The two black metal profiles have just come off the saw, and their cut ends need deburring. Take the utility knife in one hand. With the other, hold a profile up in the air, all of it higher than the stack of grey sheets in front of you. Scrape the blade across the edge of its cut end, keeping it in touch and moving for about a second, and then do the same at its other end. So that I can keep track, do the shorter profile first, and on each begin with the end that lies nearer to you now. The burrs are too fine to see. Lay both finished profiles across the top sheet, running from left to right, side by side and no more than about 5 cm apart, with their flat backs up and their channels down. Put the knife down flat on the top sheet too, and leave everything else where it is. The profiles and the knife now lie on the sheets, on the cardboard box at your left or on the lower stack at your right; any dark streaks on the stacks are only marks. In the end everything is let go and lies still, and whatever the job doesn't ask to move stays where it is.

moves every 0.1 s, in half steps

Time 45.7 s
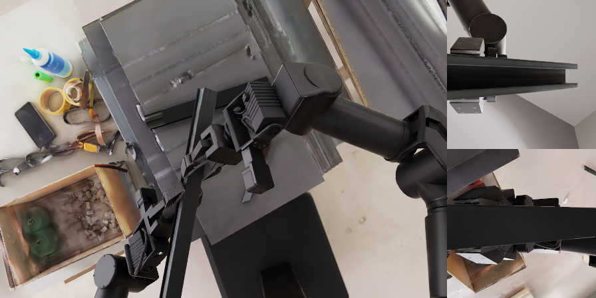C587 R473679243435554446429432518037e585660245 L473677236557458571428433519037e418678124

R498500499500500500489
R500500500500500500489
hold
R498500499
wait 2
L503500499500500500529
L503500499500500500529
L499500502498500499522
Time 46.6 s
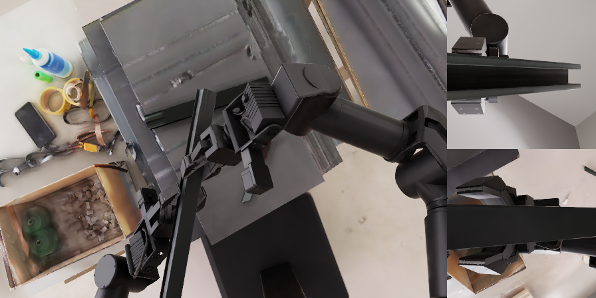C587 R473680242436554446429432518037e585660245 L474677236557458570428433519061e418678124

L497502501498500499507
hold
hold
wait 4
L487508486
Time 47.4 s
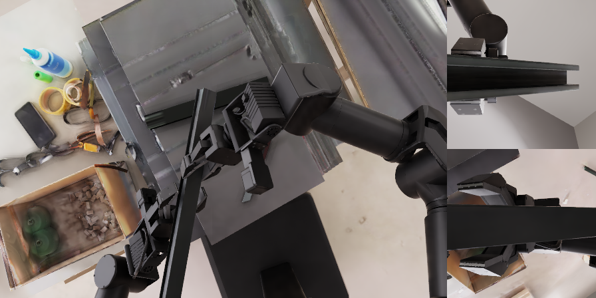C587 R473680242435554446429432518037e585660245 L473677236557458571428434519065e418677124

L476518472
L463532454
L454538442
L458536451
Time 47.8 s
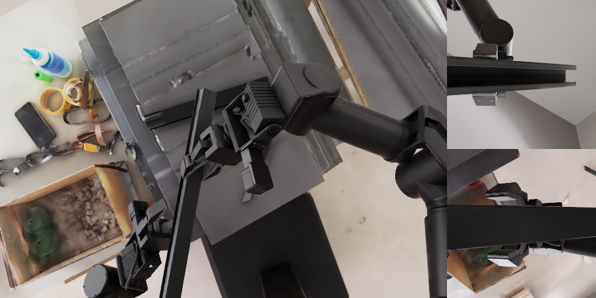C587 R473680242435554446429432518037e585660245 L466682226557458570427434519065e416674120

L469528464
L485514481
L496506495
hold
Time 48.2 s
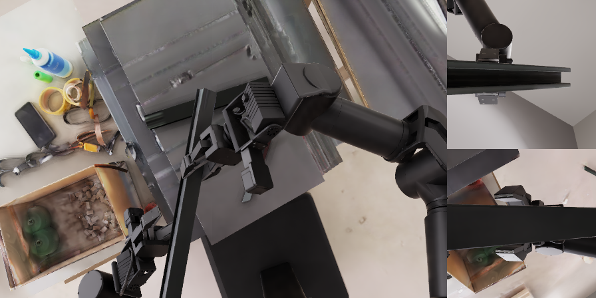C587 R473679242435554446429432518037e585660245 L463685223557458571428434519065e415672118

hold
R505496516497506496490
R509490534495512493490
R517484563491522486490
R520482583487530482490
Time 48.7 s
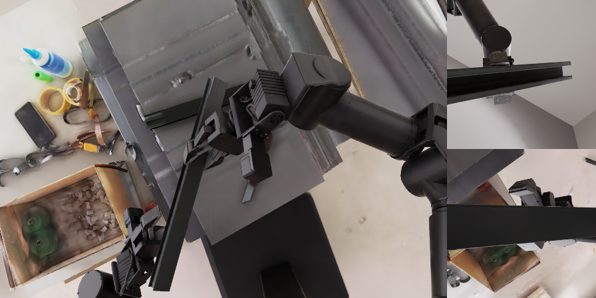C587 R475678251434556450426440531037e587658246 L463685223557458571428434519065e415672118

R524490605485538476490
R527498616483544473490
R528512614481546472490e500490504
R526524609483546473490e489496503
